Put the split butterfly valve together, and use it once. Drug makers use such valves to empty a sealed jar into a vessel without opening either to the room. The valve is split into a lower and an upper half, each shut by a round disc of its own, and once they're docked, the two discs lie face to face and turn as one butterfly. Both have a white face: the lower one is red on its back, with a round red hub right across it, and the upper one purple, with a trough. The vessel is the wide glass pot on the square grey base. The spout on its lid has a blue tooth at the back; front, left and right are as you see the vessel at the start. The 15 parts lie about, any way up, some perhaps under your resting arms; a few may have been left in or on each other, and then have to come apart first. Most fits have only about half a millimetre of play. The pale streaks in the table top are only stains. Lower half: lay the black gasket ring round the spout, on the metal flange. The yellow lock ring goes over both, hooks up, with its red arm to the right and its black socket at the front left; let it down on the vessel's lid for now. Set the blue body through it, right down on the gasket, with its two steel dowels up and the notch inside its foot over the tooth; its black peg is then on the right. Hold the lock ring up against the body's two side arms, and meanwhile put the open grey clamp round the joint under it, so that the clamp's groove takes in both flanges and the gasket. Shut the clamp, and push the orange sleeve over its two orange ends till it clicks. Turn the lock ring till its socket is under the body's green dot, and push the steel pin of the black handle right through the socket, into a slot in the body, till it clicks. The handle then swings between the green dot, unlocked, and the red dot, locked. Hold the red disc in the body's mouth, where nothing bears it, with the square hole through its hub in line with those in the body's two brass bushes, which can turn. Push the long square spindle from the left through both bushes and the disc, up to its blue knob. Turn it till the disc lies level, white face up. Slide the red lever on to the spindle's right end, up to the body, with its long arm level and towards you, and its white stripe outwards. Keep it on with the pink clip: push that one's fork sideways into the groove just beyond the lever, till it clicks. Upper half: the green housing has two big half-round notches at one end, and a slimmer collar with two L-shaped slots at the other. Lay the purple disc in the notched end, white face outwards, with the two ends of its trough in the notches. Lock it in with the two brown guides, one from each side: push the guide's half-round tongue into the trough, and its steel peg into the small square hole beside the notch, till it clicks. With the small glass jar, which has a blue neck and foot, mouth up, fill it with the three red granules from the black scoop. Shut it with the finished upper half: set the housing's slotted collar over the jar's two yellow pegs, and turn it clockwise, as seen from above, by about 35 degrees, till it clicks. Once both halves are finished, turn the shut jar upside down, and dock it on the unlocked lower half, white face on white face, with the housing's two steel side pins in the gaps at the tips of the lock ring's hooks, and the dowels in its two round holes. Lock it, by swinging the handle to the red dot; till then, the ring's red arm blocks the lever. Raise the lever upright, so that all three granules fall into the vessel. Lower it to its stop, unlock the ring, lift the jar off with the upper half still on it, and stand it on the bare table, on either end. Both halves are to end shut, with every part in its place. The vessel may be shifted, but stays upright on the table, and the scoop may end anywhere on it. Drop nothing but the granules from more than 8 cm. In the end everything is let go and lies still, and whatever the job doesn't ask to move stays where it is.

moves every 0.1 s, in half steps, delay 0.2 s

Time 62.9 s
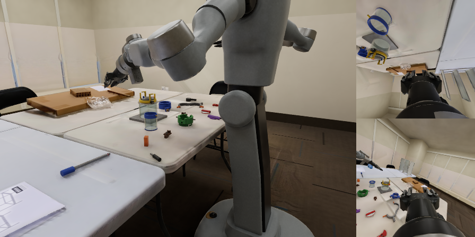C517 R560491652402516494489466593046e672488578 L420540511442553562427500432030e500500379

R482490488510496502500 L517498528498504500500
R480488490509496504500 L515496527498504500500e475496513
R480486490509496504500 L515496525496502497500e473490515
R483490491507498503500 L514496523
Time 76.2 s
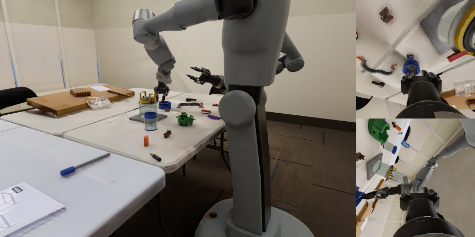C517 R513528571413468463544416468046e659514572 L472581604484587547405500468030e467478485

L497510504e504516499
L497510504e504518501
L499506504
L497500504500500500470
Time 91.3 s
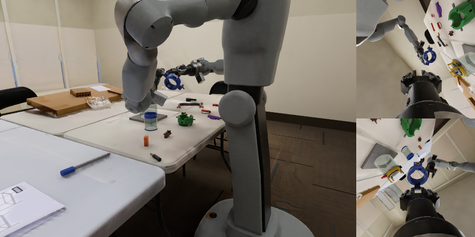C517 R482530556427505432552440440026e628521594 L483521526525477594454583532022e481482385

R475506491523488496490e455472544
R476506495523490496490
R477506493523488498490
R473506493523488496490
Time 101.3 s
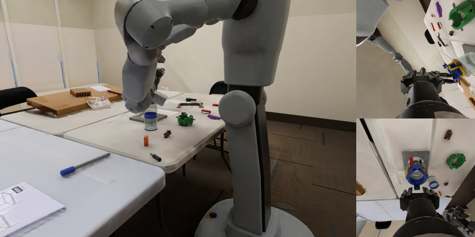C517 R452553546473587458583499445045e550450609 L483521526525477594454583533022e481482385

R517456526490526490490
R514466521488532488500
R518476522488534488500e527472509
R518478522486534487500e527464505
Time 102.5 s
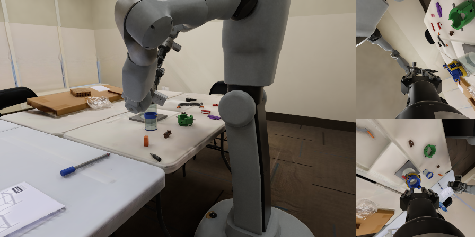C517 R466539563467583455528463411032e571439618 L483521526525477594454583533022e481482385

R539510538485532485500e534474503
R538512544487532485500
R540516545487534485500
R541516543487532485500
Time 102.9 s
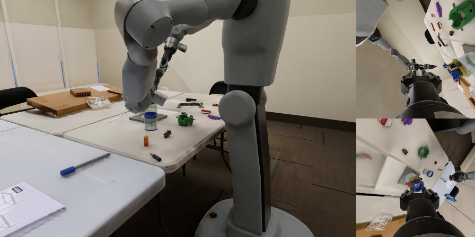C517 R474541570466582454501452412032e578437619 L483521526525477594454583533022e481482385

R543518543485532485500e536488503
R542520545485532485500e535486501
R543524549487532485500
R544524547485534485500
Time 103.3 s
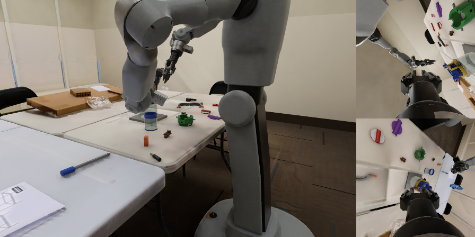C517 R483545578464581454475444421032e586437621 L483521526525477594454583533022e481482385

R546524548485534485500
R545526550485532485500
R545528550485532485500
R547530552485532485500
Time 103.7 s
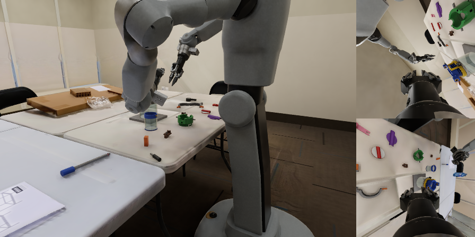C517 R492550587462580453451440437032e594438622 L483521526525477594454583533022e481482385

R547530552483532484500
R547530552483532484500
R530520534492520490500
R530520532492520490500
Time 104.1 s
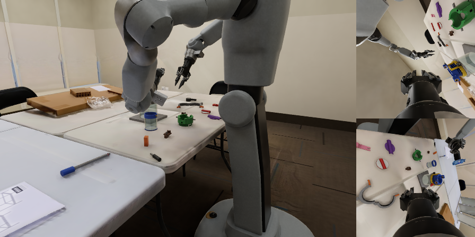C517 R501555596460578452432440459032e601440623 L483521526525477594454583533022e481482385

R535522539486526487500
R532522537492518490500
R532522537490520490500
R539524540484526487500
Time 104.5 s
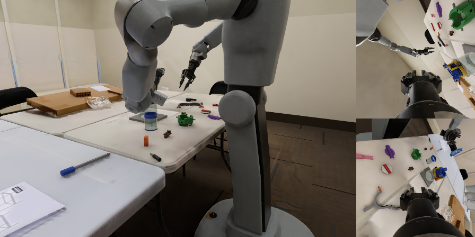C517 R508560602459578452422443475032e605442623 L483521526525477594454583533022e481482385

R534526537492518490500e524522503
R532524535490520490500e524526503
R535522539484528489500
R530520536492518490500
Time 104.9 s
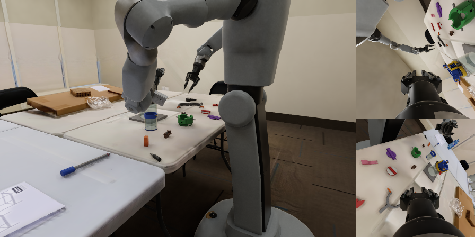C517 R515564608458577451415448491032e609445623 L483521526525477594454583533022e481482385

R534524535490518488500
R537524540484526487500e518526501
R534524535490518490500e522528500
R530520534490520490500
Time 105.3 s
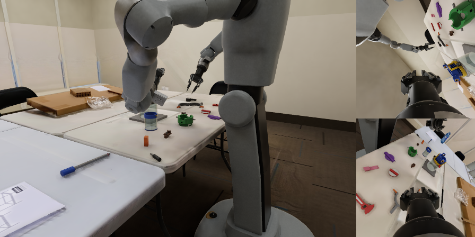C517 R521567614456575451411455510032e611447624 L483521526525477594454583533022e481482385

R533520541484526487500
R551532553483530482500
R553534553481530482500e516538501
R549530552481528482500e518544500
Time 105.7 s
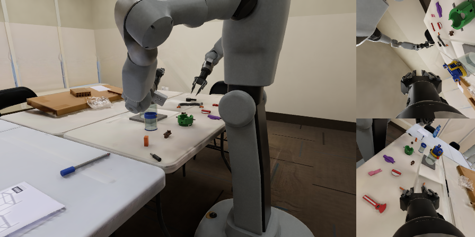C517 R528572621454574450411465530032e614452624 L483521526525477594454583533022e481482385

R545528554483530484500
R528518536492518490500
R525516529492516490500
R523512529488518489500e508526500
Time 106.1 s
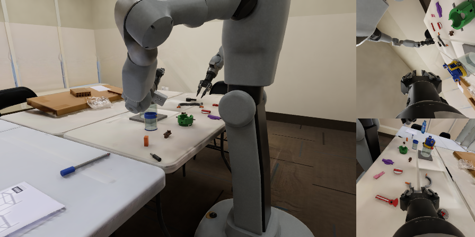C517 R537577630453572449416481550032e615458624 L483521526525477594454583533022e481482385

R530518532490518488500e513530498
R514510523495512495500
R513508519495508495500
R511506516493510495500
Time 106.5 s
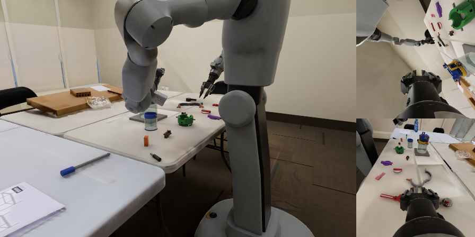C517 R542579634452572449421491561032e616462624 L483521526525477594454583533022e481482385

R513508517495510493500e509518498
R511506514497508493500e513518496
R507502516496508497500
R508504514494508497500
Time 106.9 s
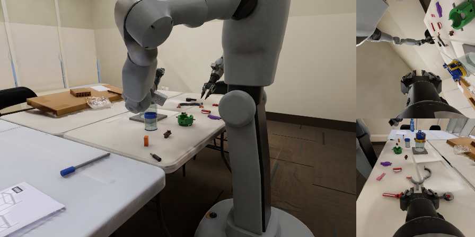C517 R544580637452572449425497566032e616464624 L483521526525477594454583533022e481482385

R509508514495508495500
R506506511496504497500
R503502507e507510497
Re511506498
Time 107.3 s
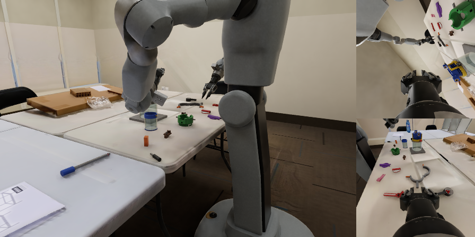C517 R546581639451571449428501570032e617466623 L483521526525477594454583533022e481482385

R497498504
hold
hold
R491516494
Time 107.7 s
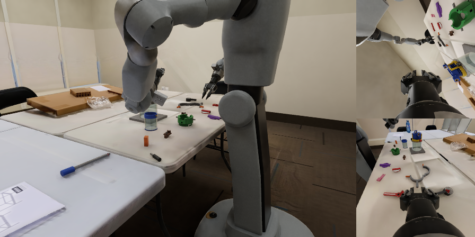C517 R546581639451570448428501569032e617468623 L483521526525477594454583533022e481482385

R482528486502502498500
R479530482
R487516485
R490514488e502516498
R490514490e505516497
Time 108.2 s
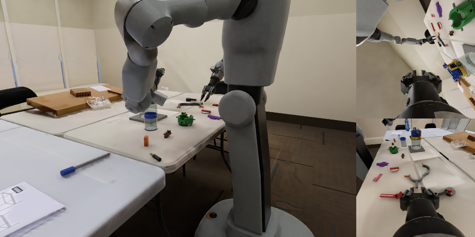C517 R544585637451571450429501570032e615469623 L483521526525477594454583533022e481482385

R488512489
R491512492
R491510492
R491508492
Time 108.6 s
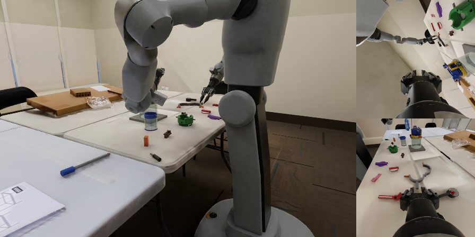C517 R542588636451571450429501570032e615471623 L483521526525477594454583533022e481482385

R491510492
R491510492
R495506495500498500468e505512497
R496504497500498500468e507510497
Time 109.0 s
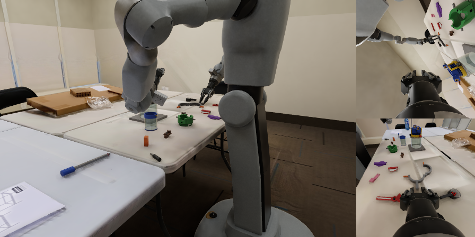C517 R541590634451571450429501570032e615472623 L483521526525477594454583533022e481482385

R498500502500502500480
R502500502500502500489
R500500502500500500489
R500500502500500500489
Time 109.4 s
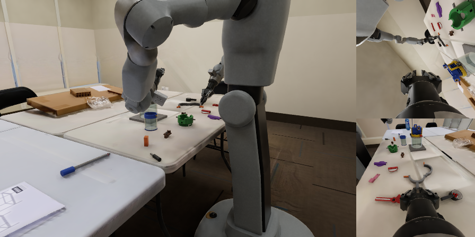C517 R540590634452571449428501570012e615473623 L483521526525477594454583533022e481482385

hold
hold
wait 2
R498488500 L497500495499498494511
R498476500 L492502488498494489511
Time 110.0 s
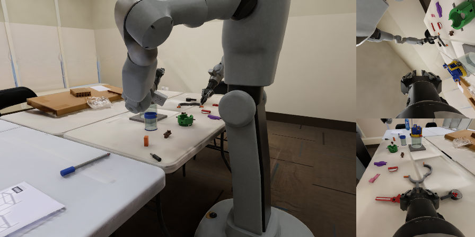C517 R541590634452571449428501570012e615473623 L483521526525477594454583533022e481482385

R496468501 L491504484496492487508
R496466501 L493504484497492485500
R496466499 L492504486497494485500
R494472491e530492494 L494506487496494487500
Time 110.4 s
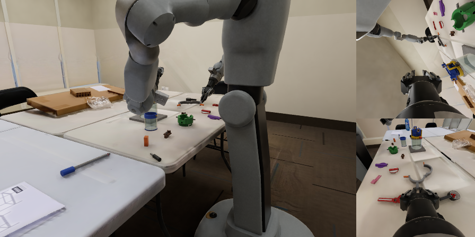C517 R541586634452571449428502570012e618471623 L481521524520476595460586530033e482481384

R490478480e530496494 L494506489496494489500
R489480473 L496506489496494489500
R489480473 L494504489498494489500
R489480475 L494506489498494489500
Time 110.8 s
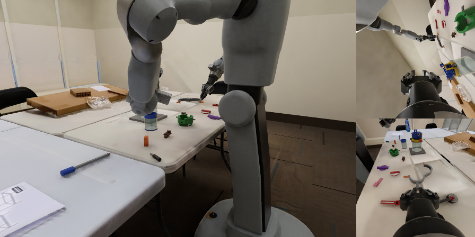C517 R540582631452572449428502570012e622470622 L479521522513477596466590526033e484479382

R486478477 L494506489496494489500
R489484484 L498504491497496493500
R489488484 L499504494497498493500
R490492478 L495506493498496491500
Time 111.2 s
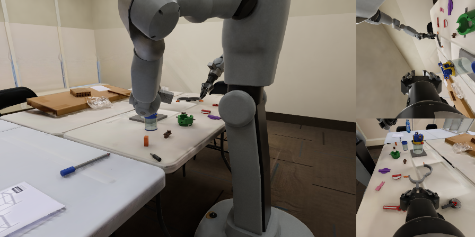C517 R538578627452571449428502570012e626468621 L477522520507477597471593524033e485477380

R487492473 L495506493498494491500
R485492471 L495506493498494491500
R487490471 L495506493498496491500
R487490471 L495508493498496491500
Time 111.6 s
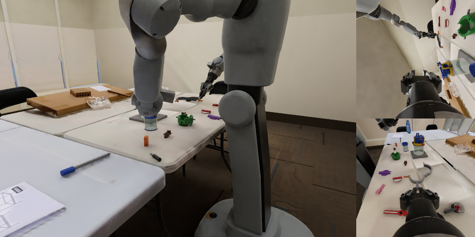C517 R537577622452571449429502570012e628467620 L476522519503478598476595522033e485477380

R487490473 L495508493498496489500
R487492475 L497506493498496491500
R487492475502504502490 L497506493496496491500
R487490473 L495506493496494491500
